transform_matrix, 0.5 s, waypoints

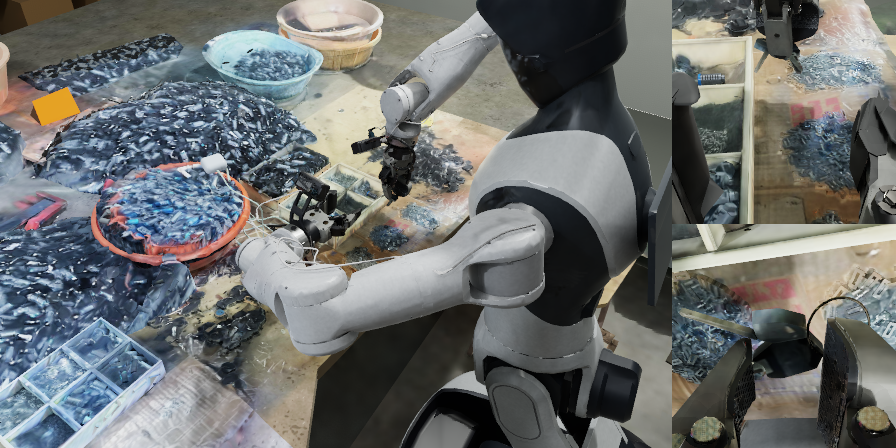R 372 -107 69, 2 11 -99, -29 -95 -11, 26. L 397 66 135, -14 -99 0, -99 14 0, 57. Camera -132 896 928, 42 -63 -65, -83 -56 1
right matrix: 0.956 -0.291 0.023 0.372 -0.292 -0.950 0.108 -0.107 -0.010 -0.109 -0.994 0.069; gripper: 0.026
left matrix: 0.003 -0.990 -0.139 0.397 0.003 0.139 -0.990 0.066 1.000 0.002 0.003 0.135; gripper: 0.057

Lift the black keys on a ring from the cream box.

right matrix: 0.971 -0.207 0.118 0.376 -0.235 -0.755 0.612 -0.073 -0.037 -0.622 -0.782 0.113; gripper: 0.000
left matrix: 0.003 -0.990 -0.140 0.397 0.003 0.140 -0.990 0.066 1.000 0.002 0.003 0.135; gripper: 0.058
